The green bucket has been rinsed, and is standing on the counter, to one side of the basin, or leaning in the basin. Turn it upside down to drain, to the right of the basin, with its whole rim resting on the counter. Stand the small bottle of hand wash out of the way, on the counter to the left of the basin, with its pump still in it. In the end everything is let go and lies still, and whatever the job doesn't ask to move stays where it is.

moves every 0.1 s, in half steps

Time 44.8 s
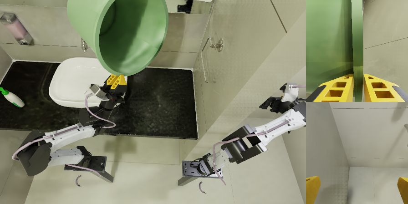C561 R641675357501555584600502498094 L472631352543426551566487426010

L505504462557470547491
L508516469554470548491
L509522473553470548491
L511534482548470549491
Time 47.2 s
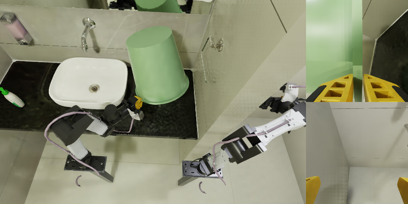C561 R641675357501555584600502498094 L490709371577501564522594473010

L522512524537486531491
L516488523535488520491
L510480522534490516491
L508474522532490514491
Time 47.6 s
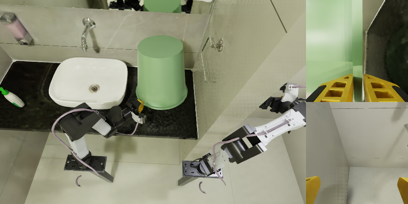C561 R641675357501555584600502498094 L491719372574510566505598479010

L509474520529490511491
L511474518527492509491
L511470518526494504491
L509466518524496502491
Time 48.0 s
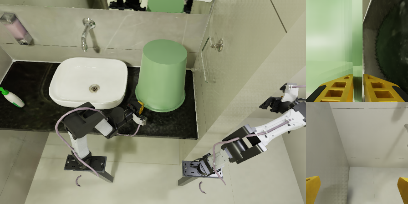C561 R641675357501555584600502498094 L491724372572515568496598482010

L509460518522496500491
L511456518523496498491
L511460516521496498491
L511462516519496497491
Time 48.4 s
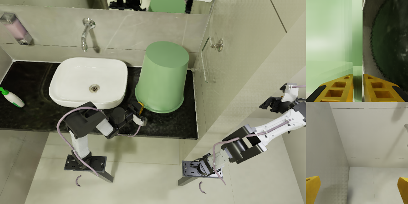C561 R641675357501555584600502498094 L491726372570518569491598485010

L511456516519498495491
L511450516518498491491
L511446516518498489491
L511446516516498489491
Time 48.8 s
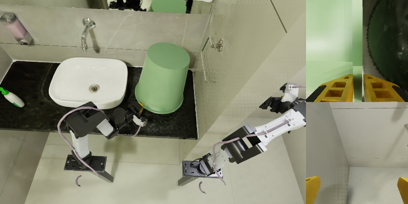C561 R641675357501555584600502498094 L491728372570519569487598485010

L511446516516498489491
L511446516517498487491
L511444516517498487491
L511444516517498487491
L514442515517498487491
L514442515517498487491
L514462515516498489491
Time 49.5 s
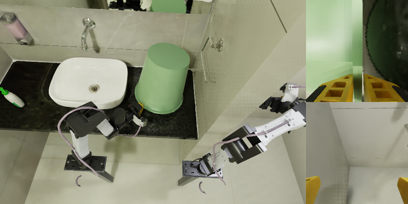C561 R641675357501555584600502498094 L491728372569520569487598485010

L511482516514500488491
L511498516509500494491
L512502514507500497491
L510502514505498497491
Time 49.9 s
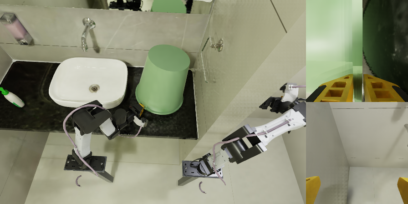C561 R641675357501555584600502498094 L491732373569519569487598486010

L506514511502498498491
L503524509500500502491
L501532504497500506491
L500540502492500509491
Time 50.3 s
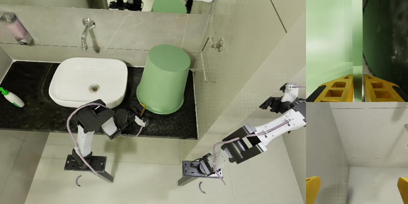C561 R641675357501555584600502498094 L493733374569518570487598487010

L496548501490498512491
L494554499487498514514
L491562494485498516500
L489564492483498517500
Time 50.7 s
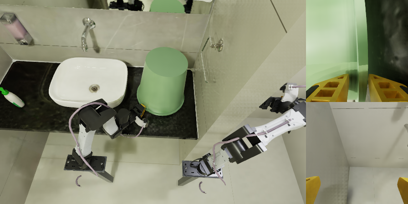C561 R641675357501555584600502498094 L493740374568527568481596481022

L492540497490500512491
L496524499492500509491
L498522500492500509495
L498520502492500509500
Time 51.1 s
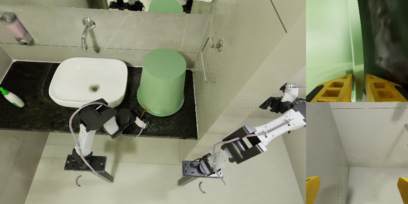C561 R641675357501555584600502498094 L493743374567532567478595477014

L494522497490498512500
L493524495485500514500
L491524494485500516500
L491522492482500519500
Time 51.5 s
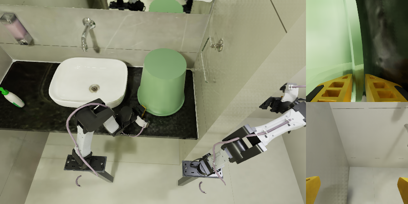C561 R641675357501555584600502498094 L493744375565539565473592472014

L489522492480498521500
L486516489480500521513
L484510485480500521513
L476500475483500517523
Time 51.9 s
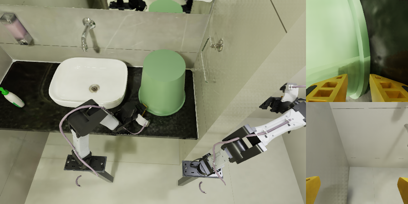C561 R641675357501555584600502498094 L493743375560552561464586463029

L469490470487500514517
L458464460492500511532
L449440453495500505524
L448404450500500500540
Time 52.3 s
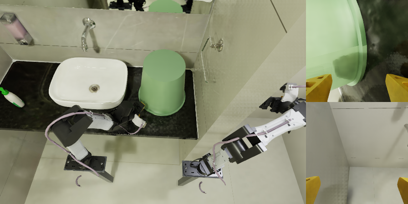C561 R641675357501555584600502498094 L487735369557558558459581458072

L451390453502500500529
L458388462502500500514
L468388472
L487418492505500497500
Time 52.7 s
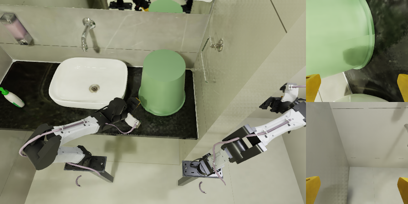C561 R641675357501555584600502498094 L481717362556559557458580458093

L498452502507500495500
L498492502
L494508499
L494508499
L494508499
L494508499
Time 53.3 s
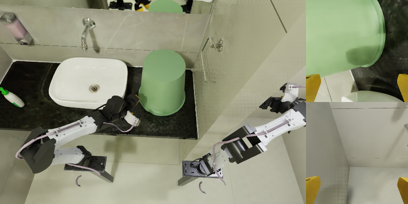C561 R641675357501555584600502498094 L481713362558557559460582460093

L494508499
L494506499
L496506497
L498504498
